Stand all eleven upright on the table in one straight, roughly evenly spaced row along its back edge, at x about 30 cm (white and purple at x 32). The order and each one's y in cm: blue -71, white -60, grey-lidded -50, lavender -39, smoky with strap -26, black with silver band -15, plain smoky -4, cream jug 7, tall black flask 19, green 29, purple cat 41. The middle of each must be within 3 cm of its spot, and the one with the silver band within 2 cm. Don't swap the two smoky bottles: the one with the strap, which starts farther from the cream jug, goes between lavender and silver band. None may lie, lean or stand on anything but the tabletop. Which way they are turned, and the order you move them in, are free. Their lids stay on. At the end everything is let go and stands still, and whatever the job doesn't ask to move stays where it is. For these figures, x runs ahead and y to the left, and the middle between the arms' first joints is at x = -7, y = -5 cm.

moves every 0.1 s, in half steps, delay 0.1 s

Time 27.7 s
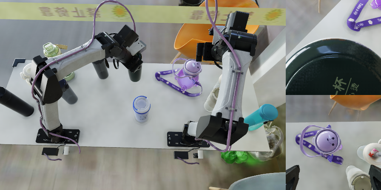C565 R570654363504588547600499493090 L492686379536589528568496426078

L557476528505504497490
L561476530505504495490
L554492523508504494490
L537498509505504495490
L530498505505504495490
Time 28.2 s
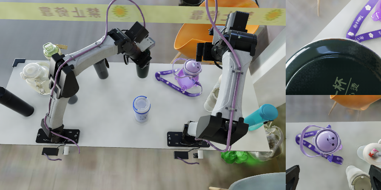C565 R570654363504588547600499493090 L500690386536589527567496426078

L530486505508504492490
L529482507510504490490
L528480504510504490490
L524484503510504490490
L520486501508504492490
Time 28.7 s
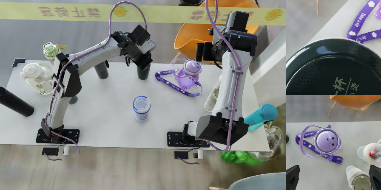C565 R570654363504588547600499493090 L501696387535590527567496426078

L521484499508504492490
L522478501510504492490
L522480503510504490490
L521480499508504492490
L515480495507504495490
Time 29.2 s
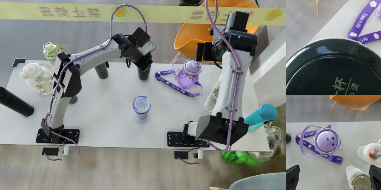C565 R570654363504588547600499493090 L502698388537589528567496426078

L510480492505504497490
L510480492505504497490
L510480490505504497490
L509480490
L509480490
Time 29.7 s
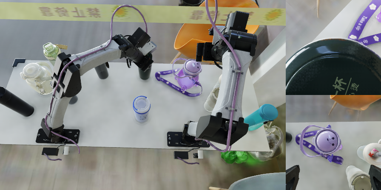C565 R570654363504588547600499493090 L503698388537588529567496426078

L506480491
L506480493
L503480495
L500480498
L500482502
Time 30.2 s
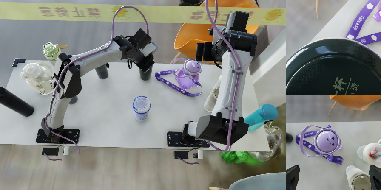C565 R570654363504588547600499493090 L504698386537588529566497425078

L500482502
L499482504
L501482504
L501486504
L503490507
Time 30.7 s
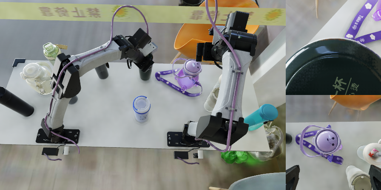C565 R570654363504588547600499493090 L504696386538588529565497424078

L503496507
L503498505
L503498505
L503498505
L503498505
L503498503
L503498503
L503498503
L503498503
R488508506498500500460 L503502503
R479514512496502499460 L503506503
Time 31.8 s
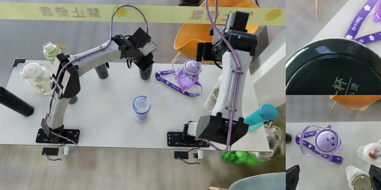C565 R570654363504588547600499493080 L504696386538588529565497424078

R458530521492502500471 L502506502500500500514
R446544531485506501491 L502506502500500500513
R452542528485508501495 L502506502500500500512
R454544532490512500500 L490506490495500505500
R454542532497514497500 L476512478491500510500
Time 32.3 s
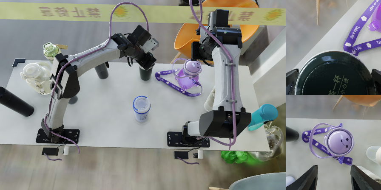C565 R559660367501591541600500497042 L506691388542584533565497424090

R445544535498512498500 L471508475489500512500
R444548540498512500500 L461486466489500512500
R445550543498514500500 L452472460489500512500
R447550543498514500500 L449464455489500512500
R455550537496514499500 L438464457489492512500
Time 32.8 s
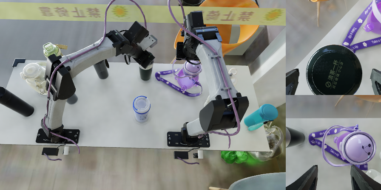C565 R546669372502593537600500495042 L504683386544583534565496424090

R464550531496514499500 L430472457489484512500
R469552526497512497500 L421482459489476514500
R479552518498510498500 L406502464486472515500
R489548512500508498500 L394520469486468517500
R498546508500508498500 L387534476486468517500
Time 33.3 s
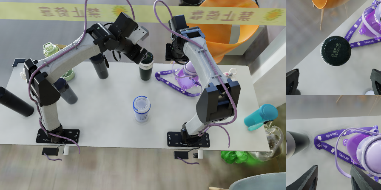C565 R539679377504594533600499491042 L494665379546580539570495429090

R500530508502506498500 L409544487486472517500
R500522508 L410542492488474516500
R500518508 L408544491488474516500
R501520504 L394544490488474516500
R502518502 L415538495491478514500
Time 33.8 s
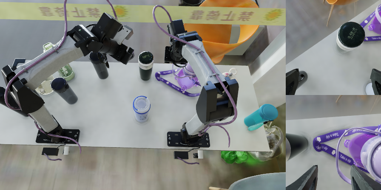C565 R539684378504594533599500489042 L479662377541580544579494439090

R502512502 L415536495491478514500
R502508502 L412544492488478516500
R502506500 L396550490486476515500
R502508498 L413548492486480515500
R502508498 L414544490486480515500
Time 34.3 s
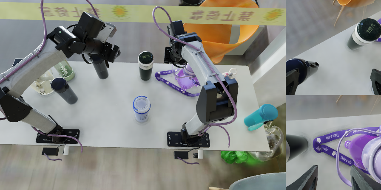C565 R538685378504594534599500488042 L464658377537578551585493448090

R502506498 L412546488486480515500
L396552486484476517500
L415552487484480517500
L417548487484480517500
L413550486482480516500
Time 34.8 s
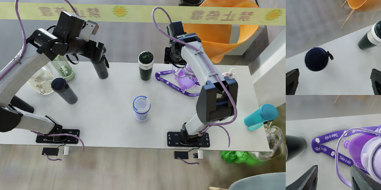C565 R539685378505594534599499487042 L449654376532575558591493458090

L396554486480476516500
L417554485480482516500
L422550482478482515500
L420552482476480515500
L403552484474474515500
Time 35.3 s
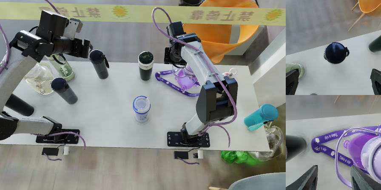C565 R539686378505594534599499487042 L434652376523575562596494471090

L424550481475480513500
L425550479477480511500
L421548478479478510500
L404546480479474510500
L429548480479480510500
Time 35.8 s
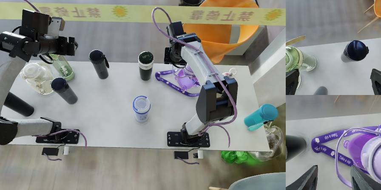C565 R539686378505594534599499487042 L417649375512574566599494488090

L431552480480482508500
L426556481482482506500
L407554483487476505500
L433548487487484505500
L440542492489486504500
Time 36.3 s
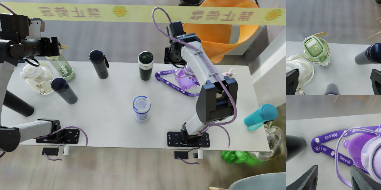C565 R539686378505594534599499487042 L401648372501572569600495504090

L441544497489486502500
L433546497489482502500
L451546497489488502500
L464544498489492502500
L467546501487494501500
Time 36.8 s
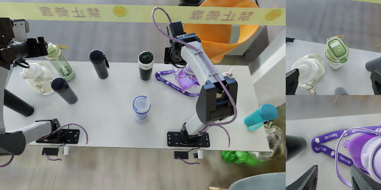C565 R539686378505594534599499487042 L391647371493569572599496513090

L467548501486492499500
L471548502486494499500
L477550501484494498500
L484550500484496498500
L484550500484496498500
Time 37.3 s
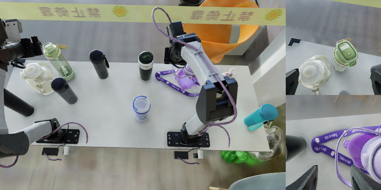C565 R539686378505594534599499487042 L386646371489567574598496518090

L482550500484496496500
L479550501484494496500
L483550502482496496500
L489552502482498496500
L493554503480498497500
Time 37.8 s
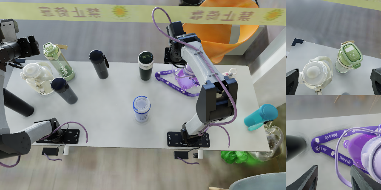C565 R539686378505594534599499487042 L383645370487566574598496521090

L495554503480500497500
L495554503480500497500
L495554503481498496500
L498550502482498496500
L498536500486498497500
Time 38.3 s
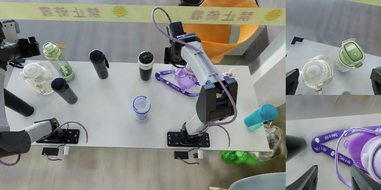C565 R539686378505594534599499487042 L383650371488569571598496521090

L499518496492498498500
L499508494
L499504496
L499502496
hold
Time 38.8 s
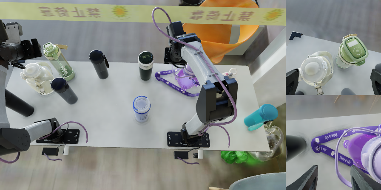C565 R539686378505594534599499487042 L383652371488572569598496521090

hold
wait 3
R503514503500504500500
R506526508500508500500
R506552508500506500500
R506568510500506498500
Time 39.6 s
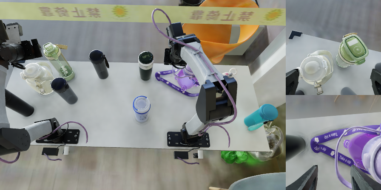C565 R539690377506595532599499487042 L383652371488572568598496521090

R506566510504506499500
R505556515506504499500
R504534519510504500500
R503522521510504500500
R504510517508504500500
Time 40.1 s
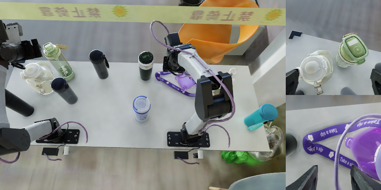C565 R539701376506595530599498486042 L383652371488572568598496521090

R505504515506504499500
R506502512506504499500
R506500508
R507500506
R507498506
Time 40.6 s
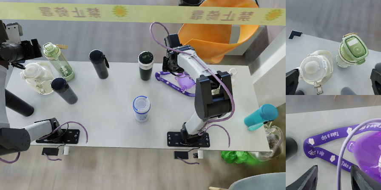C565 R539703378506594532599499486042 L383652371488572568598496521090

R507498506502504498460
R505498503502504498460
R506498501500504498481
R500500500500502502495
R498502500499502504495
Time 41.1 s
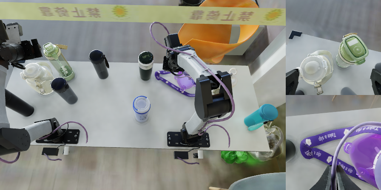C565 R540702379508594534599497485005 L383652371488572568598496521090

R496502499499502504495
R496484499
R497468497499500504495
R487434485499488504495
R478404472499478504495
R464400453501476506496
R455404438505478503496
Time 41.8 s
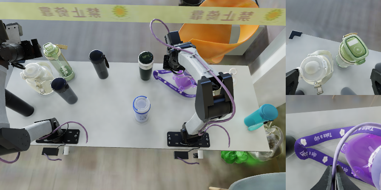C565 R539697376507595531599497488004 L383652371488572568598496521090

R453416430506480501496
R468438450504486501496
R470450450504492501496
R463456448504496499496
R449452437506494499496
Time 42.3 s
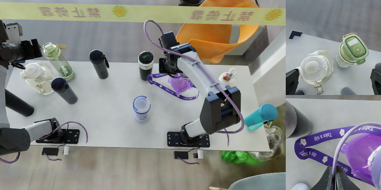C565 R531688365502595530600499498004 L383652371488572568598496521090

R468456454508498500496
R472460463509498498496
R463464465509494496496
R444464458509488496496
R457464472510490500496
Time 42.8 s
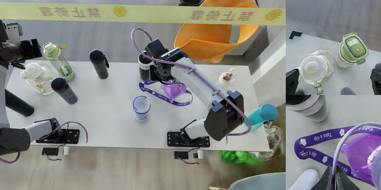C565 R520685354500596529600499506004 L383652371488572568598496521090

R457462484512490501496
R447460488512486501496
R428460481513480499496
R443466489510484500496
R446472494508484500496
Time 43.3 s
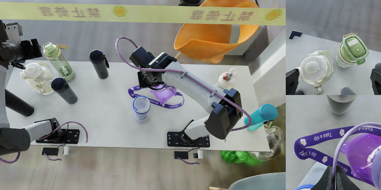C565 R505683347494595530598500520004 L383652371488572568598496521090

R442474495509482498496
R424472493510476500496
R437472496510480502496
R438472500510480502496
R432472501510476502496
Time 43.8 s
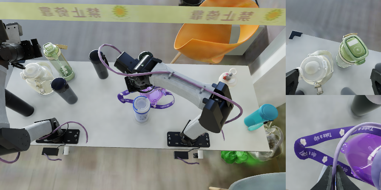C565 R495684344492595529595499530004 L383652371488572568598496521090

R411472494510468502496
R433474497510474502496
R433472499509474504496
R427472496507470504496
R408472491507464504496
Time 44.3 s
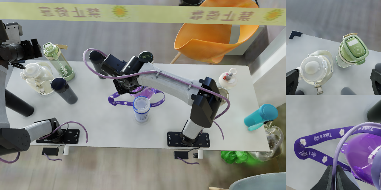C565 R483684343488595529591498542004 L383652371488572568598496521090

R428476490505470503496
R431476488505470503496
R427476485505470503496
R409474483505464503496
R430476484505470505496
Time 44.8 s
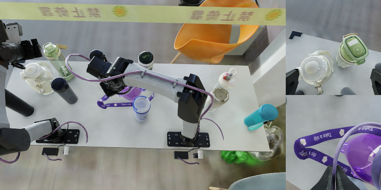C565 R466684341483595527582498558004 L383652371488572568598496521090

R433478480505470503496
R432478476505470503496
R412476474505466503496
R431478478505472505496
R440482468503476503496
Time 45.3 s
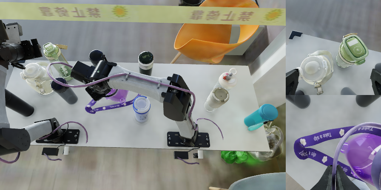C565 R452685336478595523571499570004 L383652371488572568598496521090

R443484460503480503496
R433482454505480503496
R433498445505478505496
R446508449505480503496
R461506464503484503496
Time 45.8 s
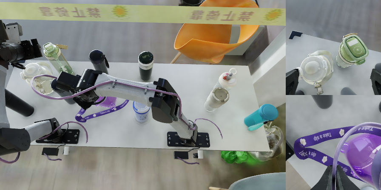C565 R442688327477595520563498577004 L383652371488572568598496521090

R470512481505486505496
R475514492505486507496
R478516497506486510496
R483508494505486507496
R482500496505488507496
